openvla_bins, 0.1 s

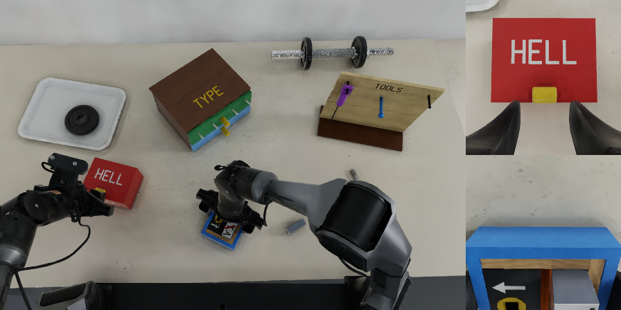R -11 158 852, -7 51 86, 90 41 -17, 88. L -314 89 770, 10 -2 99, 96 25 -9, 40. Camera 865, 1 -38 -92

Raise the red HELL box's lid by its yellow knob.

127 128 128 128 123 116 186 128 128 128 128 128 128 97
